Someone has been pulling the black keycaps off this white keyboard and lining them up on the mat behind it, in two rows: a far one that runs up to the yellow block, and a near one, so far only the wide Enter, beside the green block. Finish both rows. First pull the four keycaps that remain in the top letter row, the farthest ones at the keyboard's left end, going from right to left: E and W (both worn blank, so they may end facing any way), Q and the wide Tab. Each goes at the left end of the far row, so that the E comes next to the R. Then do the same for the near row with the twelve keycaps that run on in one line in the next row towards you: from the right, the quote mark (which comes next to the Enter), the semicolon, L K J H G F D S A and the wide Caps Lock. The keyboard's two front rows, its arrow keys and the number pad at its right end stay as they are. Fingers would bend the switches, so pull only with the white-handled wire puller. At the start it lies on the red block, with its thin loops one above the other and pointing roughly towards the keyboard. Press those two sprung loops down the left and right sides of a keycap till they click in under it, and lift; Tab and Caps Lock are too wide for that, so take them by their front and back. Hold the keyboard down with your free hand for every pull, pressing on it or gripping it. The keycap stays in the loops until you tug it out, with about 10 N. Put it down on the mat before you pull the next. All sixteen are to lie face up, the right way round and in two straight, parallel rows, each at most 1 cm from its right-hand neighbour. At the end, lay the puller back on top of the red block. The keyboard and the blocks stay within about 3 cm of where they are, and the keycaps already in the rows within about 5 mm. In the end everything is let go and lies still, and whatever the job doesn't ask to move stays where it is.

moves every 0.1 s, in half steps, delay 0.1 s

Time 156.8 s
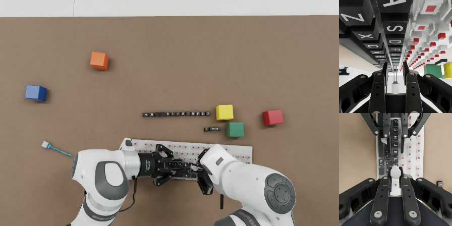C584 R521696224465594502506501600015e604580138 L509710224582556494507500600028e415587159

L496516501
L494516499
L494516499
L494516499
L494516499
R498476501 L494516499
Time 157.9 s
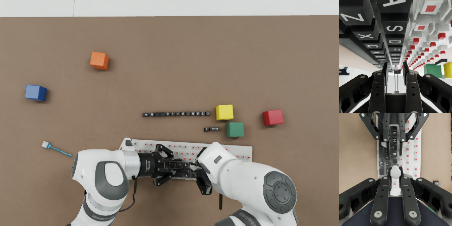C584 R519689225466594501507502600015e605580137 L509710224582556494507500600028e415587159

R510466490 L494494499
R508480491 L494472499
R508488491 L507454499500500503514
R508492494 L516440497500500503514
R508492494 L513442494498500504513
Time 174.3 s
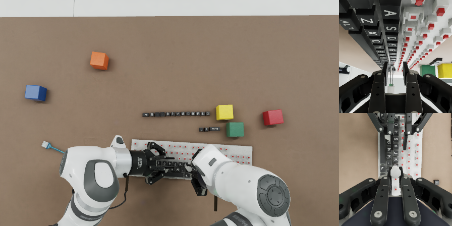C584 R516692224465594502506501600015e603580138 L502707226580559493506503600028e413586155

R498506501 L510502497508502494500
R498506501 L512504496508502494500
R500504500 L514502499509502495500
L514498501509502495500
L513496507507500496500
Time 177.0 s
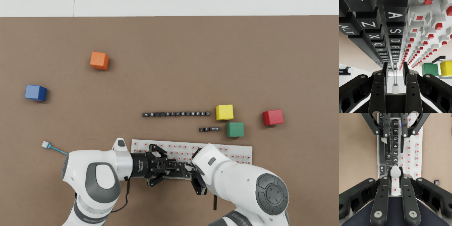C584 R516693224465594502506501600015e602580138 L504708224582557495507499600028e413586156

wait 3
R500508500 L499506498
R500516500 L499512498
R503524500 L499514498
R504528502 L500514500
R504530502 L500510500
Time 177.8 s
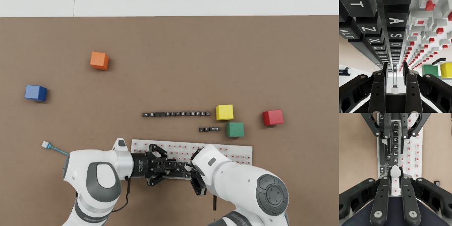C584 R515693224464593502506500600015e602580139 L504709224581558495507500600028e413586156

R506530501 L500510503
R506528501 L500510503
R504524502 L500510503
R503518500 L498514501
R501508502 L500514500
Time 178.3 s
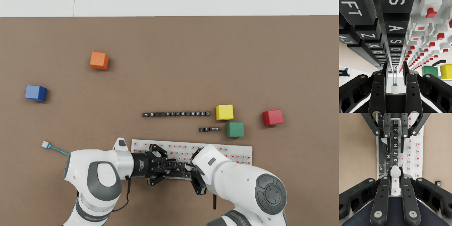C584 R516696224465594502506500600015e602580139 L504710224582558495506500600028e413586157

R500498503 L499514498
R500496503 L499514498
R500496503 L499514498
R500496503 L499514498
R500496503 L497514500
R500496503 L496514498
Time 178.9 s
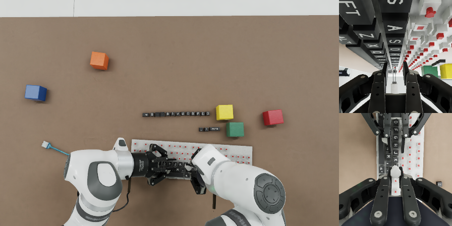C584 R516696224465594502506500600015e601581140 L504710225582557495506499600028e413587158

R500496503 L496514498
R500496503 L496514498
R500496503 L496514498
R500496503 L496514498
R501496502 L496514498
L496514498
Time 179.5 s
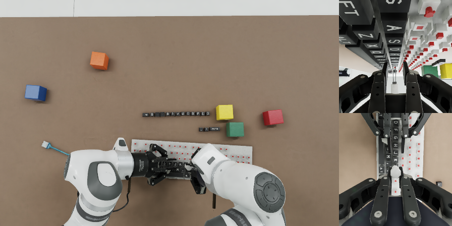C584 R516696224465594501506501600015e601581140 L504710225582557495506499600028e413587158

L496514498
L496514498
L496514498
L496514498
L496514498
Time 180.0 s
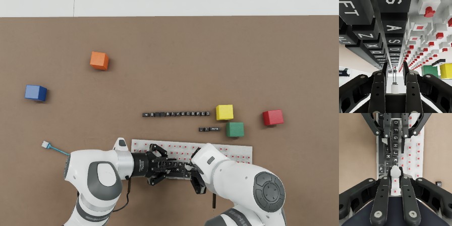C584 R516696224465594501505501600015e601581140 L504710225582557495506499600028e413587158

L496514498
R501478502 L496514498
R501456502 L496514498
R500442500 L496514498
R500432500 L496514498
R503436495 L496514498
R510450490 L496514498
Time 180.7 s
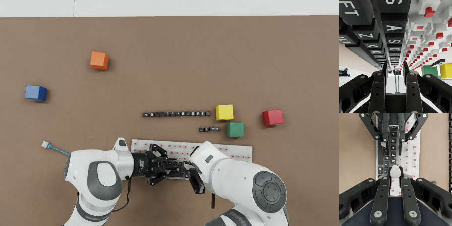C584 R514688226465594502505500600015e602580139 L504710225582557495506499600028e413587158

R513470487 L496492498
R513484487 L496470498
R511494488 L507452496498502501514
R510496490 L517438496498502501514
R510498490 L515442493498500501513
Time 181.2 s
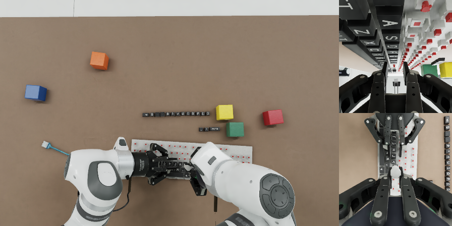C584 R514685226465594502505500600015e604580137 L505709225582557496507498600035e414587157

R510496490 L521448488
R507496489 L521458485
R505498491 L524464485
R504500492 L521466488
R502502496 L518468490
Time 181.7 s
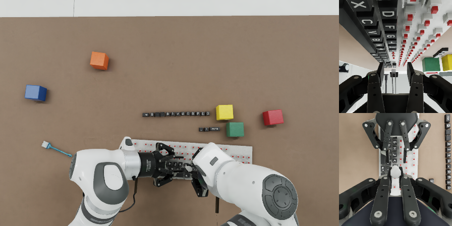C584 R515684225465594501506501600015e605580136 L511704225582556495507498600042e414586156

L509472492
L508476494
L509478495
L512478496
L516480495
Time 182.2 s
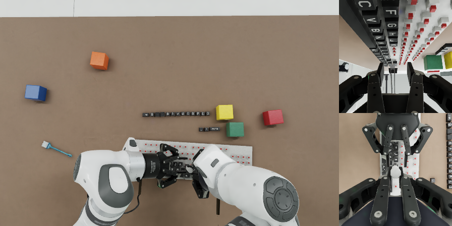C584 R516685224465594501506501600015e606580135 L514703224582557495508498600042e415586156

L513480497
L509482498
L504484499
L502486499
L502486499
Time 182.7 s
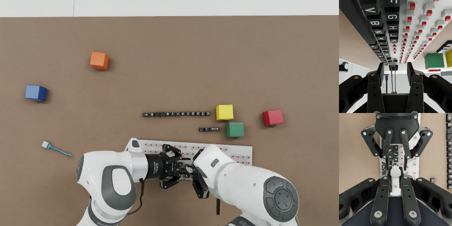C584 R516685224465594501506501600015e606580135 L516702224582557495508498600042e415586155

L499488498
L499490498
L495492497
L495492497
L492494496
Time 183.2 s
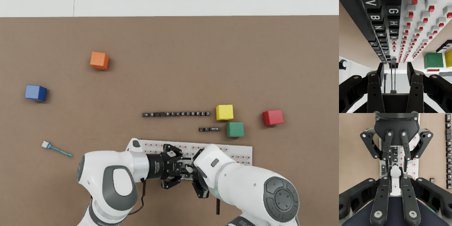C584 R516684224465594502506500600015e606580135 L517701224582557495506500600042e415586155

L492494496
L492496496
L492498496
L493502495
L493504495
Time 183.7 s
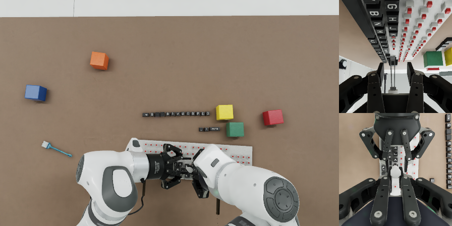C584 R516684224465594502506500600015e605580135 L516700224582557495506499600042e415586154

L493504495
L495502497
hold
hold
hold
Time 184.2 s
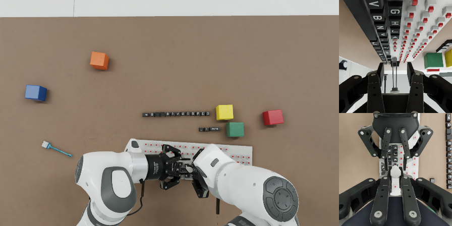C584 R516685224465594502506501600015e605580135 L515701224582558495506499600042e415586154

hold
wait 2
L502500499499502498460
L500500500499502498460
L501500502499502498460
L501500502500500500475
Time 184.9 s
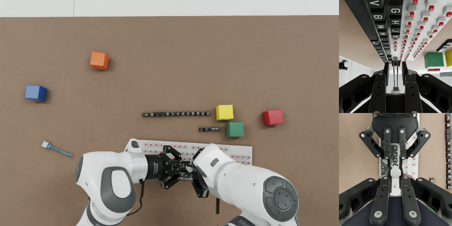C584 R516685225465594502506500600015e605580135 L515700224582557495507499600013e415586154

L501500502500500500486
L503502500500500500486
L503502500500500500486
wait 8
R500480497 L503508500
R500458497 L503514500
R500438497 L501522502
R500420500 L500530503
R500424503 L484532505
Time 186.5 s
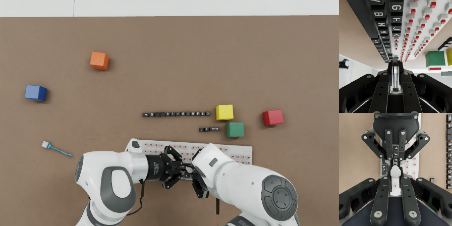C584 R515683224466594500505501600015e605580135 L516700223582557494507500600013e415586154

R506440498 L469530507
R513464494 L461514532
R518480493 L455502552503496500490
R519486492 L472498577
R519488492 L493498593500496497490
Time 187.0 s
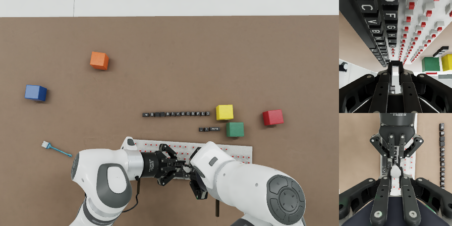C584 R513676226465594501505501600015e606580134 L510703227581559496506500600013e414586156

R518488490 L514500600
R507504489 L535514600497496497490
R497520490 L549528602497496497490
R489536493 L552536599497494497490
R482550500 L555546592497494500490
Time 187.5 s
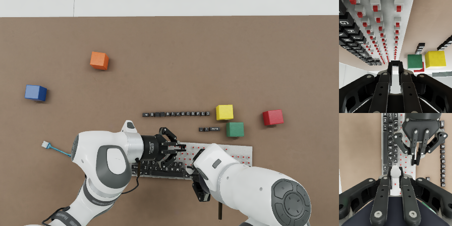C584 R515675224466594501505501600015e607580133 L514702242582557497504499600013e416590165

R477558506 L553552581497494500490
R474562509 L552550566498494501490
R470560511 L545546556
R470548511 L535536543
R472542510 L528532534
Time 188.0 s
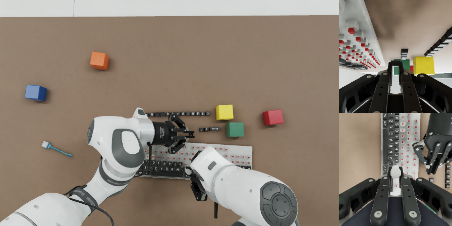C584 R514683223467594502506500600015e605580134 L521708251583556498502500600013e419597176

R474538509 L521532529500494503490
R474536509 L516532526500494503490
R475536507 L516532523500494503490
R475536507 L516530523498494501490
R477530506 L515526521
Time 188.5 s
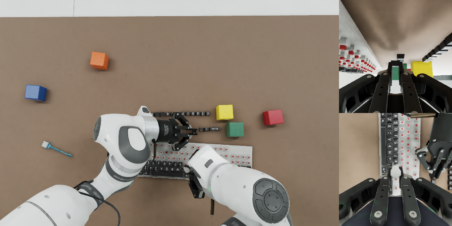C584 R514687224467594502507500600015e603580136 L523711252582557499502500600013e421600179

R477524506 L512520521
R477520506 L511516520
R477518506 L508514519
R477518506 L508512519
R477518506 L507520518
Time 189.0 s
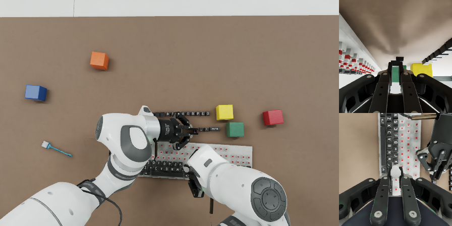C584 R513687224467594502507501600015e603580137 L524712253582557499501500600013e421601180

R481518505 L507524515
R488514504 L506522511
R494506505 L505514509
R499498506 L505506509
R499492506 L502502509
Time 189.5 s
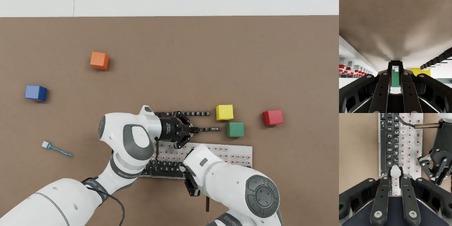C584 R511691224465594502506501600015e600580139 L525715254582558499500501600013e422602182

R500490503 L502502509
R500494500 L501502507
R500496497 L502502506
R501498494 L501504504
R502500496 L500502503
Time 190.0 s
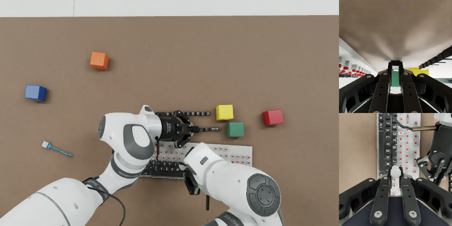C584 R511690225465594502506500600015e600581139 L525715255582557500499501600013e422603182

R502500496
R502498496
hold
hold
hold
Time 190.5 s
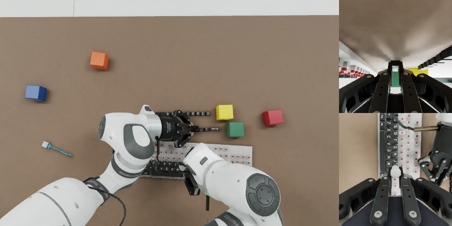C584 R511690225465594501506501600015e600581139 L525715255582557501499500600013e422603182

hold
L500498500500500500514
L500496500500500500514
L500494500500500500514
L500492500500500500507
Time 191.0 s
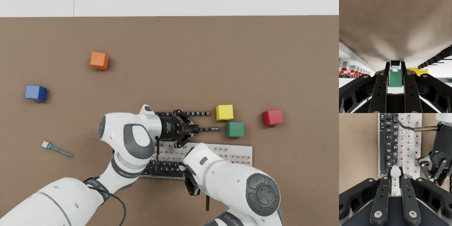C584 R511690225465594501506501600015e600581139 L525715255582557501499500600027e422603182

R502502499 L499480498
R502506499 L499470498
R502510499 L480450488500502500500
R502512499 L460432476
R503512500 L459436472
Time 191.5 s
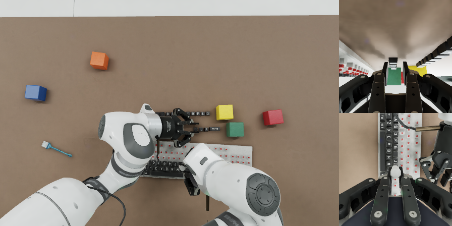C584 R510690225465594501506501600015e600581139 L525713257582557502499499600028e422601181

R503512500 L437442448497506503500
R503512500 L422452429494506502500
R503512500 L406458417494506502500
R503512500 L418466425495506504500
R503512500 L417472420497506503500
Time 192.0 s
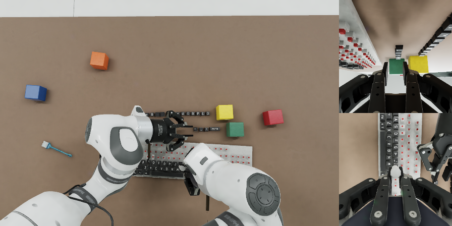C584 R511690224465594501506501600015e600581139 L516706251583556500501499600028e418595174

R501510502 L418476412497506503500
R498506504 L413480403497506503500
R498504504 L426482419
R497502505 L433486418
R497502503 L441490419500504500500
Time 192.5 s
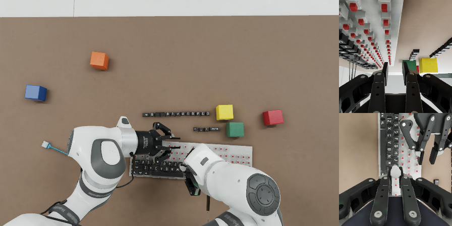C584 R511691224465594501506501600015e600581140 L506705241582557498503499600028e414589165

L449494418
L452496425
L456492433
L463490448
R497500500 L471490454499504498500
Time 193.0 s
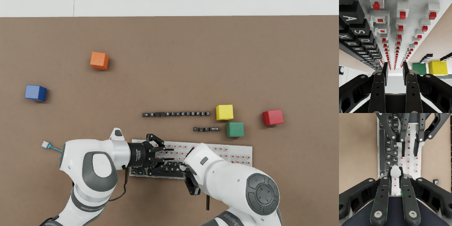C584 R511692225465594502506501600015e600581140 L502706233582558497504499600028e413587159

R497502500 L477494459
R497504500 L481496461
R497506500 L482498463
R497508500 L485500463
R499508498 L488500460500504500500
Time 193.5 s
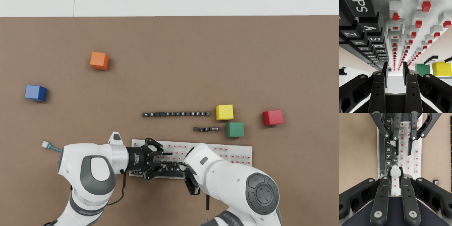C584 R511692225465594502506501600015e600581140 L501708230582557496505499600028e412586158

R499506498 L490498462
L491496466
L490494469
L490492472
L489492473
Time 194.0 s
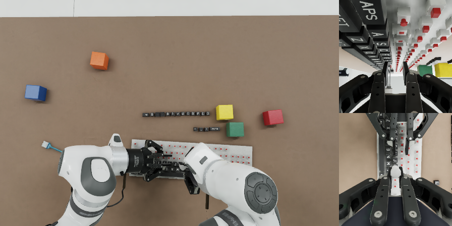C584 R511693225465594502506501600015e599581140 L500709228582557496506499600028e412586157

L489492473
L488490476
L489488483
L491488492
L494492499
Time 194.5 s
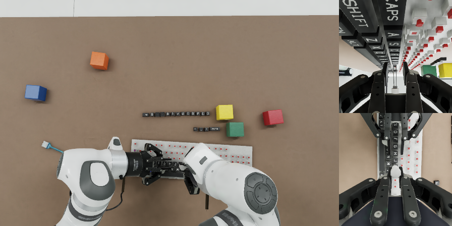C584 R511693225465594502506501600015e599581140 L500708225582557495507499600028e412586155

hold
L503502503
L504504502
L504504502
L504504502
L503504503
L503504503
L503504503
L503504503
L503504503
R503508500 L503510503
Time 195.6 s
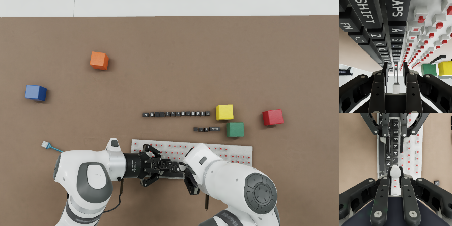C584 R511693225465594502506501600015e599581140 L499707224582557495507499600028e412585154

R503516500 L504518505
R503522500 L504518505
R504530499 L504518505
R506530501 L504512507
R506530501 L505510509
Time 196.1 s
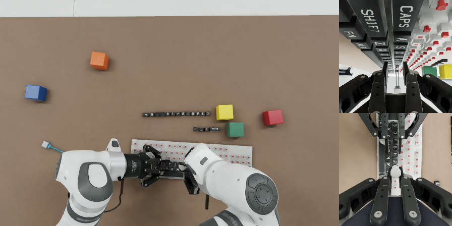C584 R511694225464593502506500600015e599581141 L499709223582557494506501600028e412585155

R503524500 L506512511
R501516502 L504512512
R500510503 L504514512
R498502501 L504514512
R497496503 L503514510
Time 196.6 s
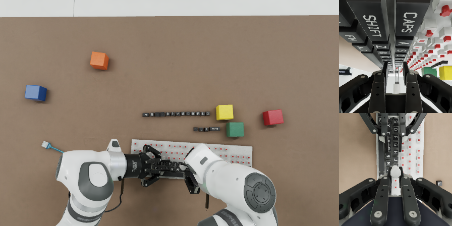C584 R511696224465594502506500600015e598581141 L499710223582557494506502600028e412586156

R497496503 L503514510
R497496503 L503514510
R497496503 L503514510
R497496503 L503514510
R497496503 L503514510
R497496503 L501514507
R500496503 L498514504
R500496503 L497514503
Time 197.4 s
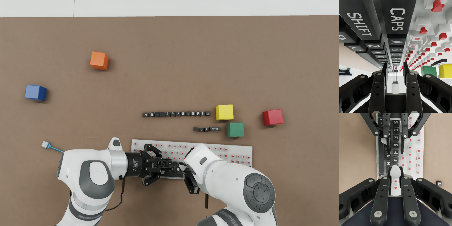C584 R511696224465594502506500600015e598581141 L500710224583556495507500600028e412586157

R501496502 L496514501
R501496502 L496514501
R504498502 L496514501
R504498502 L496514501
R504500502 L496514501
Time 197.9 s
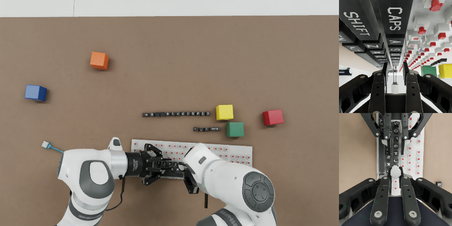C584 R510696225465594501506501600015e598581142 L500710225583556495507499600028e412586157

R504500502 L496514501
R504500502 L496514501
R504500502 L496514501
R504500502 L496514501
R504478502 L496514501
R504456502 L496514501
R501442502 L496514501
R500432500 L496514501
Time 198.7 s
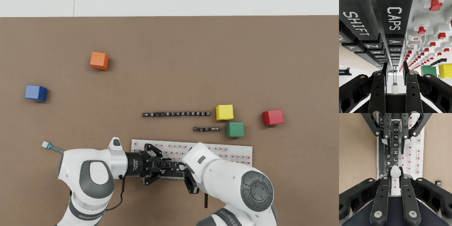C584 R511694225467594501505501600015e599581141 L500710225583556495507499600028e412586157

R502434496 L496514501
R507448489 L494514499
R509468485 L494492499
R509484485 L494470499
R507492487 L506454501500500503514
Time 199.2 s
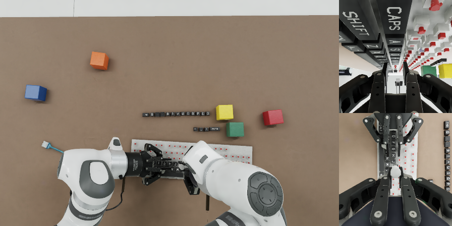C584 R510685226465594502506500600015e601580139 L500710225583556495507499600028e412586157

R506496488 L517438499500500503514
R506496488 L515440496498500504513
R507496489 L522446489
R505496491 L524454485
R505498491 L526460484498500507500
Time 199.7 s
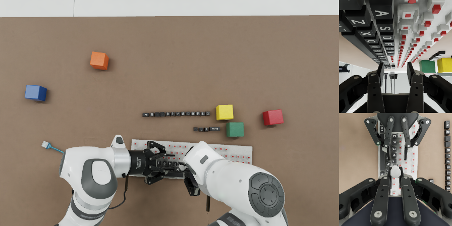C584 R510685226465594501506501600015e602580138 L504705226583555495507499600042e413586156

R504500492 L525464483498500507500
R503502495 L521466485
L520470486
L518472488
R498502504 L518474488
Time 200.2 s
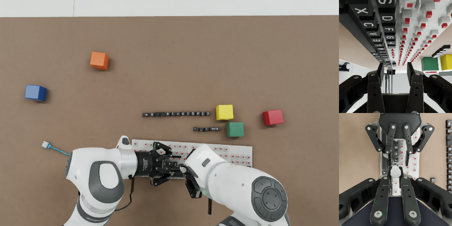C584 R511685224465594501506501600015e603580137 L509703225583556495508499600042e413586155

R497500503 L520476489
R497500503 L515478490
R497500503 L509480492
R497500503 L505480493
R497500503 L505482493
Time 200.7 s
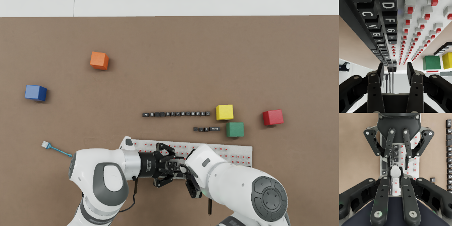C584 R511685224465594501506501600015e603580137 L511703225582556494508499600042e414586155

R497500503 L502482493
R498500504 L499484493
R498500504 L493486495
L492490496
L490494498
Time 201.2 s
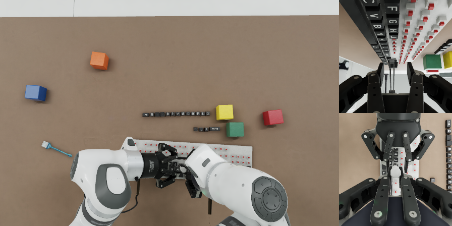C584 R511684224465594502506501600015e603580137 L512700225582557494507500600042e414585154

L491500495
L492504491
L495506491
L496504493
L499500496
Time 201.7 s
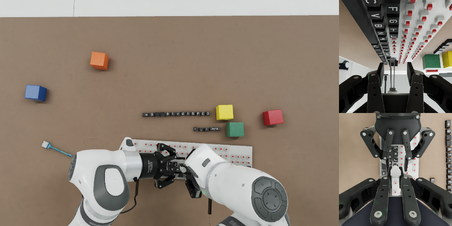C584 R511684224465594502506500600015e603580137 L511701224581558495507500600042e414585153

hold
hold
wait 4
L500500500500500497460
L500500500500500497460
L500500500502500499460
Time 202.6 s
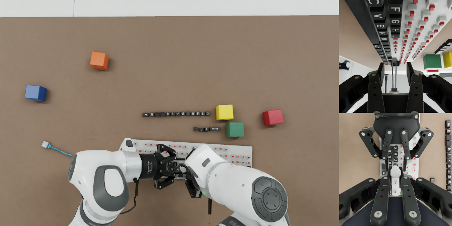C584 R511684224465594502506500600015e603580137 L511700224581558494507500600024e414585152

L501500502502500499475
L501500502502500499486
L501500502502500499486
L501500502502500499486
hold
hold
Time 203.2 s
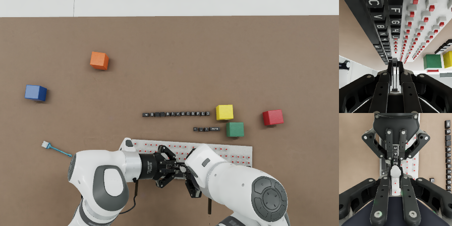C584 R511684225465594502506500600015e603580137 L511700224581558494507500600014e414585153

hold
hold
hold
hold
hold
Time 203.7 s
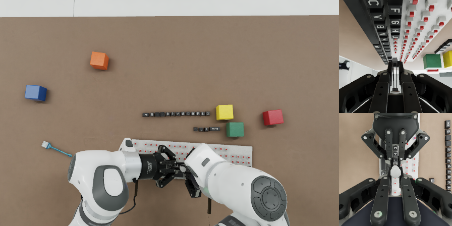C584 R511684225465594502506500600015e602580137 L511700224582557494507500600014e414585152

hold
R500480500 L501506502
R500460500 L501514502
R500440497 L501520502
R499420498 L500530500
R496424498 L483532501
R495430497504504505490 L466538502
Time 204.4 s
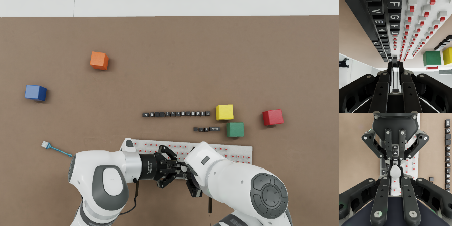C584 R511680226466594500505502600015e603580137 L512700224583556495507499600014e413585153

R501450492 L456526525498498504490
R508468488 L454514548
R511480486 L473508571498498504490
R511484486 L492508589500498503490
R510488484 L514510597
